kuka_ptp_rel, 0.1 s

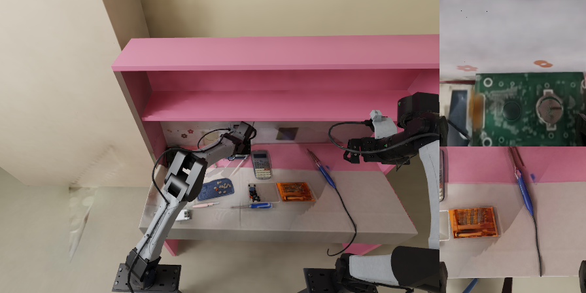R joints -13 78 97 -83 -7 -10, 279 -355 306, 46 1 -89, -2 -100 -2, 98. L joints -34 144 120 -31 -24 -27, 543 20 43, 66 4 -75, 2 -100 -4, 97. Camera -118 50 801, 66 4 -75, 3 -100 -2

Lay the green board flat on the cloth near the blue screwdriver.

L: PTP_REL {A1 0.08, A2 0.03, A3 0.02, A4 -0.07, A5 0.12, A6 -0.04}
L: GRIP(98.2)
